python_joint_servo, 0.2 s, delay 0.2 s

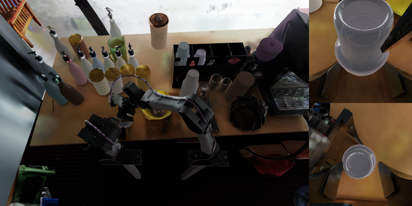R joints 58 115 83 -15 -30 -28, 211 233 106, -11 77 -63, 99 13 -1, 74. L joints 64 82 8 -20 75 94, 182 249 20, 86 -44 -27, -46 -89 1, 87. Camera -194 37 986, 48 2 -88, 2 -100 -2
right.servo_j([1.006, 2.004, 1.448, -0.262, -0.529, -0.480])
right.gripper.move(0.074)
left.servo_j([1.114, 1.433, 0.132, -0.350, 1.301, 1.644])
left.gripper.move(0.087)

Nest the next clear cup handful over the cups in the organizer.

right.servo_j([1.007, 2.002, 1.443, -0.261, -0.531, -0.478])
right.gripper.move(0.056)
left.gripper.move(0.069)
